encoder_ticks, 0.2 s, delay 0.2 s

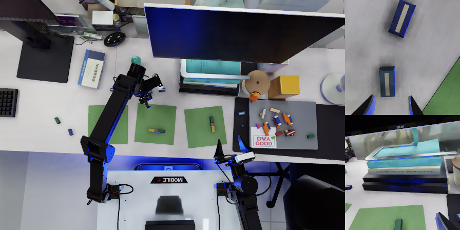R joints 12 2 1 -2 1 9, 242 -256 154, 98 20 -8, 18 -97 -16, 88. L joints -20 136 124 -67 10 45, 466 103 35, 5 -24 -97, -91 -41 5, 31. Camera 273 4 958, 9 -3 -100, -1 -100 3
2179,2070,2065,2029,2057,2151,88,1824,3597,3461,1289,2162,2557,31

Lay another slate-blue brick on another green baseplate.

2179,2070,2065,2029,2057,2151,88,1817,3596,3404,1377,2151,2548,32
